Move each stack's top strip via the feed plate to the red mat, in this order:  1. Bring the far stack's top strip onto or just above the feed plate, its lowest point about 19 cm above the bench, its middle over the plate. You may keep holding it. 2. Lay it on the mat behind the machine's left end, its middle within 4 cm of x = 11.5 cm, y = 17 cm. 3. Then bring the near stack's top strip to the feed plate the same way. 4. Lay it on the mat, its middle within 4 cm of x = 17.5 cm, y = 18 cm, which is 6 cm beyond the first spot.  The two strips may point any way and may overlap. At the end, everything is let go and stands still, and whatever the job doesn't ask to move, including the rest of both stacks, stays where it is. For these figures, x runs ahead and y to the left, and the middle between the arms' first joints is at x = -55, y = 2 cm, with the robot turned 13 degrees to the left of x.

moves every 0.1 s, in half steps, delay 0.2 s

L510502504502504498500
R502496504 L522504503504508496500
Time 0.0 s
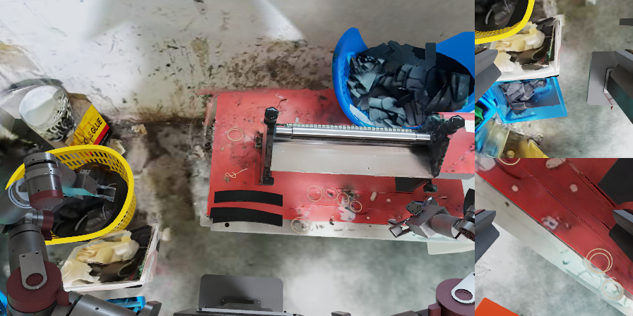C569 R626781313501595532579480557082e671737272 L393780324500600503600500495082e352733299

R502496504 L548506508508516492495e492486498
L571510513511526489495e494488500
L587512520517532485490
L607514523521538481493
L617518520521542479490
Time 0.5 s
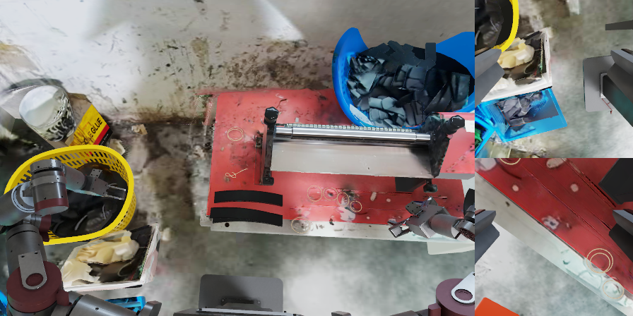C569 R626781313501595532579480557082e671737272 L407781329511598514597492476076e353734298

L619518520523544477494
L617520518523542477492
L613522516521542479494
L609522515521542479493
L603522513521542477495
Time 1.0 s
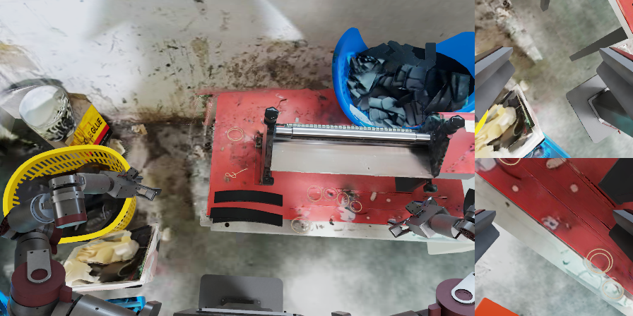C569 R626781313501595532579479557082e671737272 L438784337539588526576485437062e357744295

L596524507521542477500
L590524504521542477500
L582524500521542477500
L576524498519542477500
L568524495517538479500e521526485
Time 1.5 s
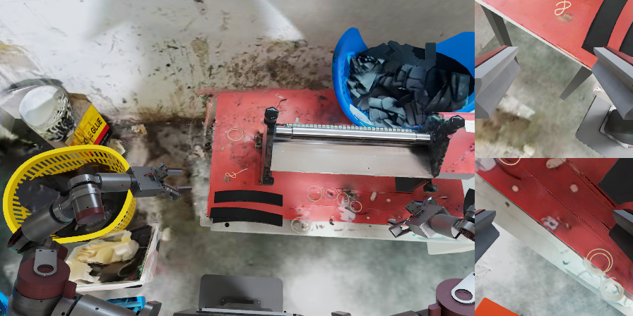C569 R626781313501595532579479557082e671737272 L463788342566571523540493409058e360753287

L562520497515532479500e528524493
L550518492509524486500
L538516492504514490500
L527522489502508496500
L523528483
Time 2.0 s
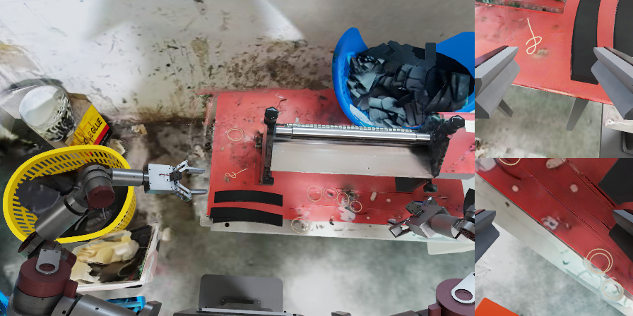C569 R626781313501595532579479557082e671737272 L477793342581558512513503401058e364758284

L519526481
L517524481
L511516487
L506508492
L504502494
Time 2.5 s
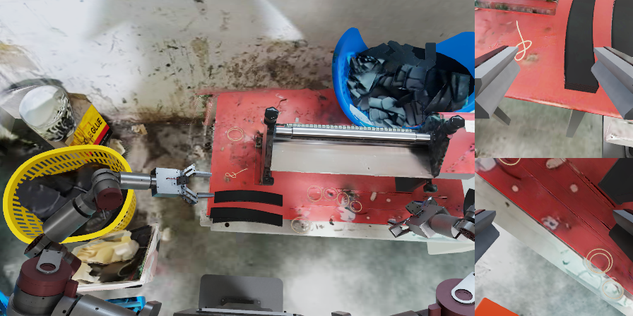C569 R626781313501595532579479557082e671737272 L481798340581557512513502401058e366760283

L504502494
L504502494
L504502494
L502502496
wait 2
L510506494500502500494
L517510489500502500494
L529518483500502500490
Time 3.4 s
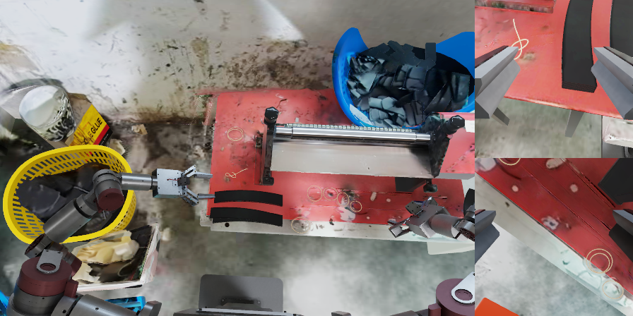C569 R626781313501595532579479557082e671737272 L482799339581557511512502401056e367761283

L535528478500504500493
L529530479
L523530483
L515524489
L510514492
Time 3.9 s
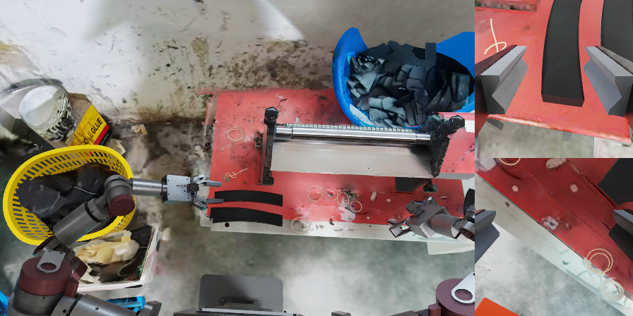C569 R626781313501595532579479557082e671737272 L489805335581557510510502401047e371763282

L504506496
hold
hold
hold
L500500500500500500482
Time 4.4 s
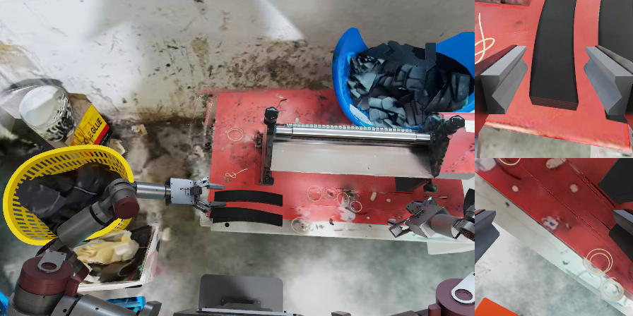C569 R626781313501595532579479557082e671737272 L490807334581557509510502401047e372764281

L500500500500500500482
L500500500500500500490
L500500500500500500494
L500500500500500500494
L500500500500500500494
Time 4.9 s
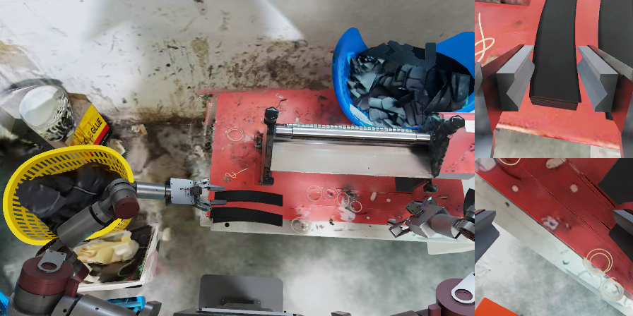C569 R626781313501595532579479557082e671737272 L490807334581557509510502401036e372764281

L498492500500500500504
L496486500
L480486503
L466490504
L456496502
L450500502
L460502502
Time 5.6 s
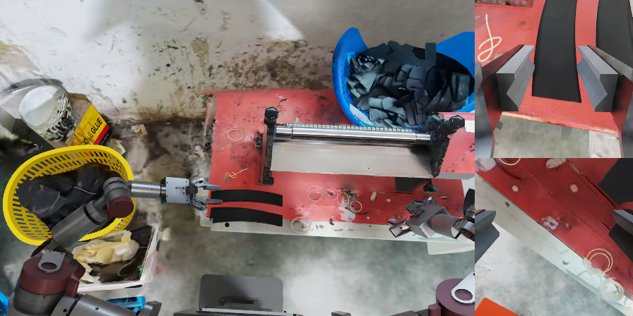C569 R626781313501595532579479557082e671737272 L484805334582557509510503400036e369763280

L474502501
L488502501500498500519
L496502500500498500519
L494504498498500500513
L490502498
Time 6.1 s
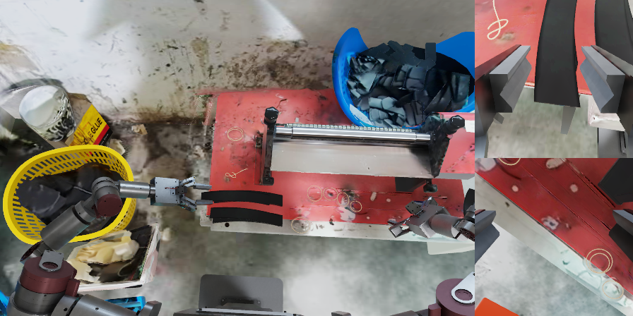C569 R626781313501595532579479557082e671737272 L478805334581557509510502401052e364761278

L492508498
L496518498500498500500
L498518498
L498516498
L500508500
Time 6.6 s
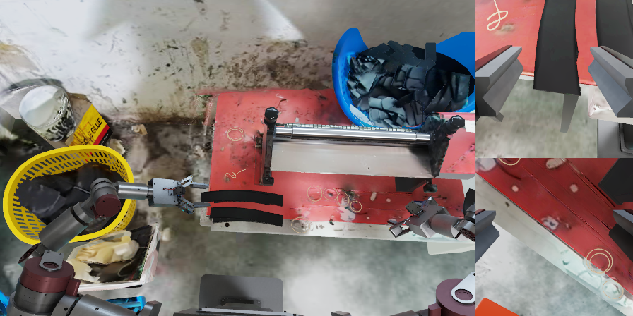C569 R626781313501595532579479557082e671737272 L476808334581557510511502401053e363762277

hold
hold
hold
L502500500500500500467
L502500500500500500467
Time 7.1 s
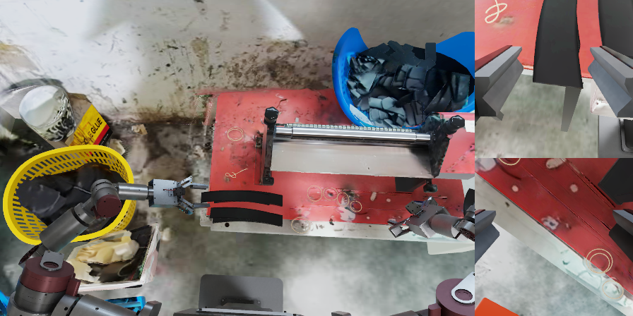C569 R626781313501595532579479557082e671737272 L476809334581558510511502401053e363762276

L500500500500500500478
L500500500500500500485
L500500500500500500485
L500500500500500500485
L502490500
L504478498
L519458489
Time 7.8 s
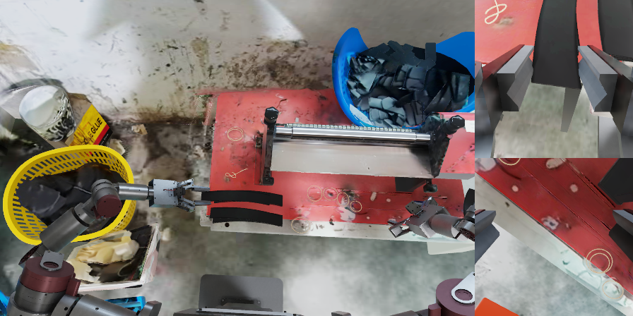C569 R626781313501595532579479557082e671737272 L477808334581557510511501401035e364762277

L533442480
L556432467
L574428458
L586428452502500500490
L592430451
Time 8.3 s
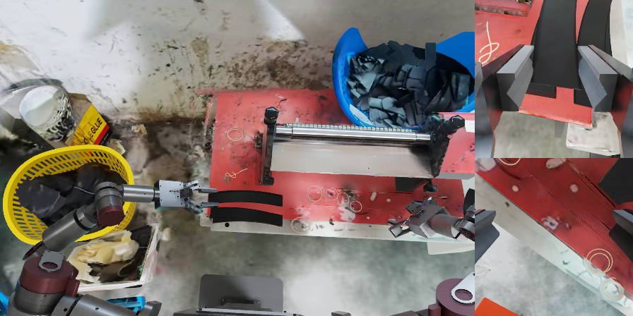C569 R626781313501595532579479557082e671737272 L488794327581558510513500401035e370762281

L596426459504500498490
L596422465502498498490
L597418477502496500490
L598412489504494498490
L598414505504492498490
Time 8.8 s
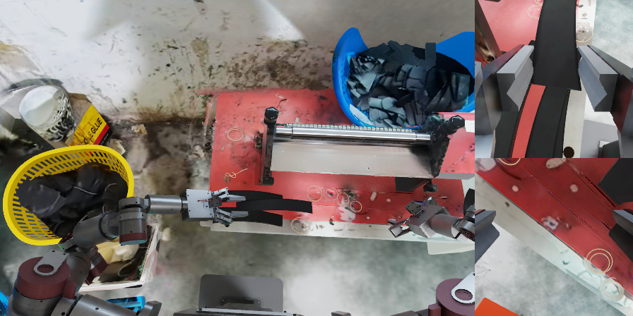C569 R626781313501595532579479557082e671737272 L512775317580558513517499401035e393762290

L599418517504490500490
L602430535504488500490
L605444549502488500490
L601464561502488500490e568422541
L600476569502490500490e554416539
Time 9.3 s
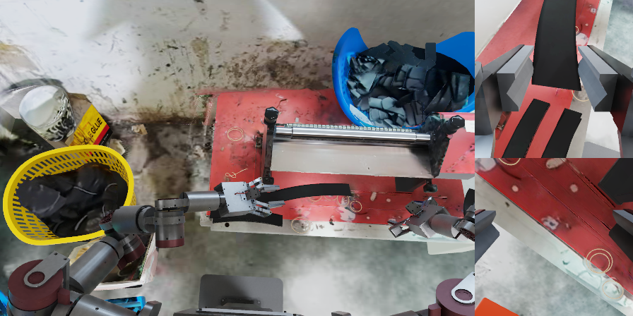C569 R626781313501595532579479557082e671737272 L537759325578559522528499404035e420751300

L588494574502490502490
L581500564502490500490
L560510539e530454509
L539520524500498500490e511462513
L517520519
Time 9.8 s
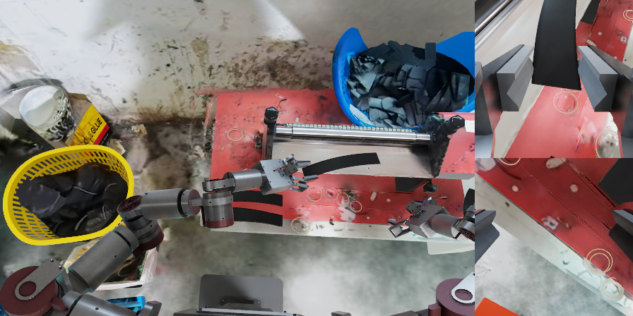C569 R626781313501595532579479557082e671737272 L560758340576558529536499407035e434736305

L506518508
L502512502
Le494492508
Le494492508
hold
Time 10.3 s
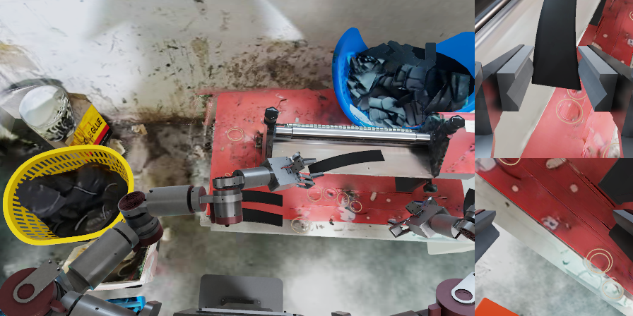C569 R626781313501595532579479557082e671737272 L562763343575559529537499407035e436732306

hold
hold
hold
hold
L496490498
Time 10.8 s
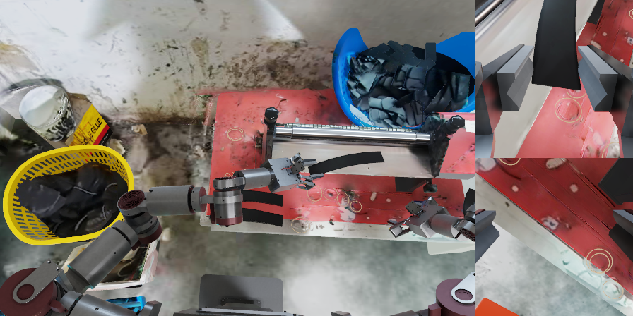C569 R626781313501595532579479557082e671737272 L562763343575559530537500407035e434731308

L492480496
L467466490
L447454485502502498490e448482537
L417456486e420486544
L391458487502504500490
L383466486500506500490
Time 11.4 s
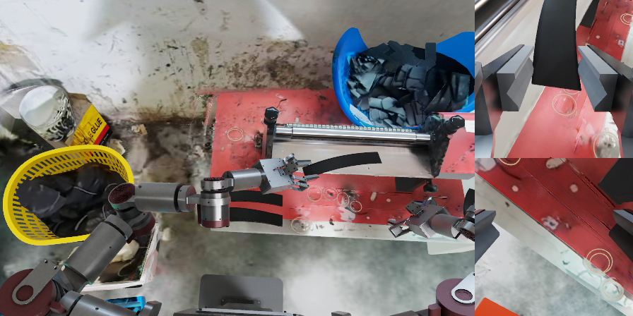C569 R626781313501595532579479557082e671737272 L551753339576558529535500407035e425730312

L381472482500506500490
L377478486500504500490
L377482490500504500490
L375488492500504500490
L374490494500504500490
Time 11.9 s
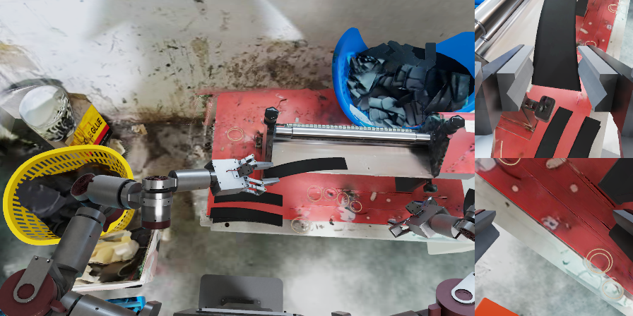C569 R626781313501595532579479557082e671737272 L520744333578557524530500404035e399731316

L374492498500504500490
L374496500498504500490
L374500504e393516451
L372500504498502500490e397516441
L376512512
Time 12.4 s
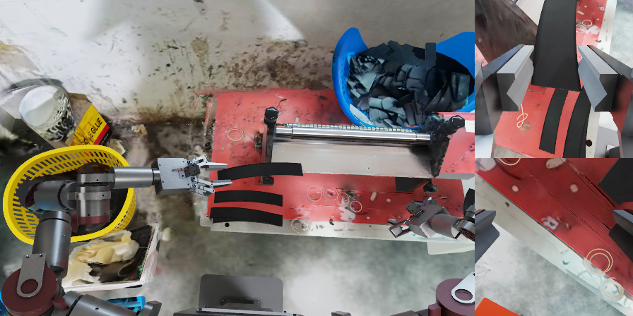C569 R626781313501595532579479557082e671737272 L487741332580556521525501403035e370734309

L379522522498496500490
L402538537498488500490
L422550550496482502490
L451564566496476502490
L474576579498472500490
